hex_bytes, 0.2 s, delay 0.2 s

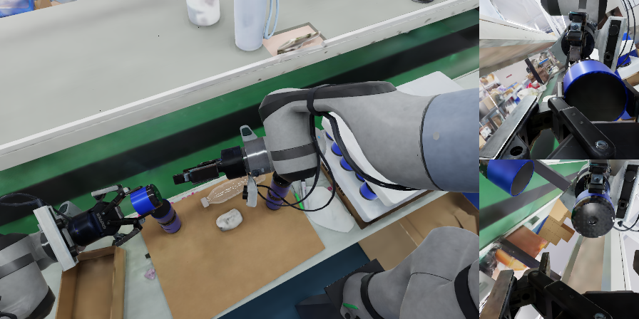R -147 556 273, -97 17 -19, -3 -81 -59, 88. L -226 575 221, 90 -13 42, 43 45 -78, 60. Camera 852, 0 87 50, 100 0 0

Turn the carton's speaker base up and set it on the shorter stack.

80280A8147E37E880B00A8047D784382384A809C7A
